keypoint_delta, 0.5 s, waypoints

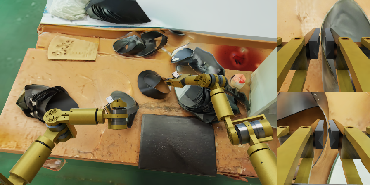R 202 1121 675, -30 82 48, 84 -1 54, 8. L -132 1098 485, -18 91 38, 84 -6 54, 9. Camera 1179, 2 88 47, 100 -2 0

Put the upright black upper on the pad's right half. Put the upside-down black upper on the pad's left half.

R497499500507500504493500495 L500500500493501494507500504
